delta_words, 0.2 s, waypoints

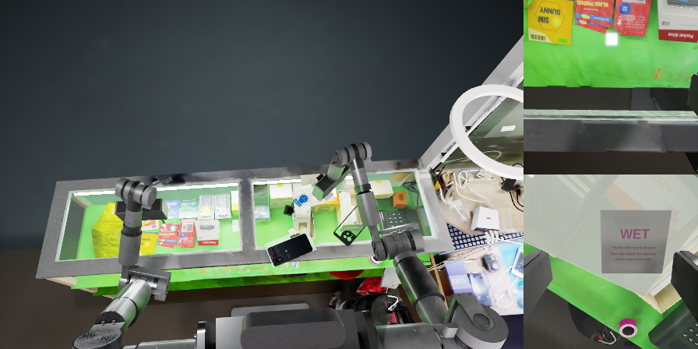R 247 1269 541, -1 100 0, 73 1 69, 58. L -409 1196 401, -2 100 0, 100 2 7, 80. Camera 1314, -1 90 44, 100 1 0

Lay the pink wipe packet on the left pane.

R right 6 down 10 away 8 tipaway 1 close 2 L up 1 away 1
